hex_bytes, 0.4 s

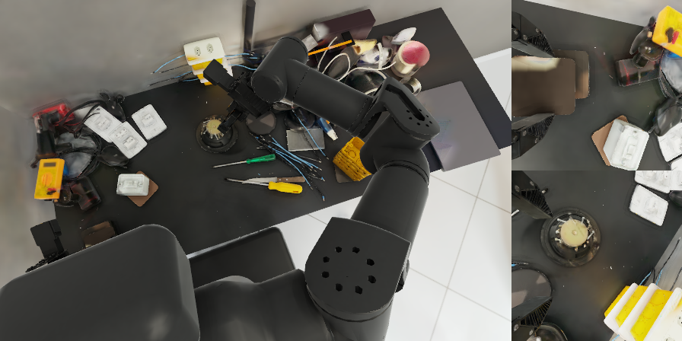R -70 777 386, -31 93 21, 56 0 83, 108. L -451 819 -14, -11 94 33, 92 -3 38, 85. Camera 887, 0 97 25, 100 0 0

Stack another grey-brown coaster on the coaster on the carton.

8008008008008008000027C27677E284A7ED7E54F5
